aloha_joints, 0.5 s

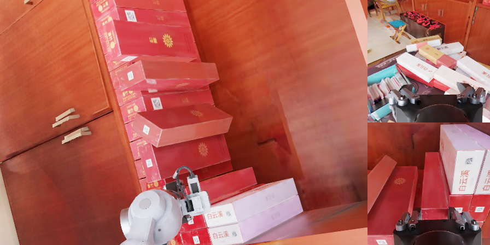R joints -105 36 75 94 89 -17 47, 284 -854 413, 31 -81 -50, -93 -36 0, 46. L joints 120 -71 -71 -137 -27 30 29, 299 323 378, 78 -23 -58, -27 -96 1, 90. Camera 18 -19 1227, 36 -66 -65, -2 -71 71
[2.098, -1.240, -1.233, -2.388, -0.463, 0.529, 0.506, 1.00, -1.835, 0.625, 1.315, 1.644, 1.553, -0.304, 0.827, 0.52]

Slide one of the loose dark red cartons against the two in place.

[2.098, -1.240, -1.233, -2.388, -0.463, 0.529, 0.506, 1.00, -1.853, 0.645, 1.326, 1.638, 1.536, -0.299, 0.793, 0.66]
